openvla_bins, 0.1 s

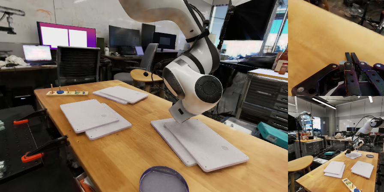R 187 71 699, 7 26 96, 98 16 -12, 2. Camera 333, 8 -94 -34

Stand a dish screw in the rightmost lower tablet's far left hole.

128 129 128 129 127 128 0
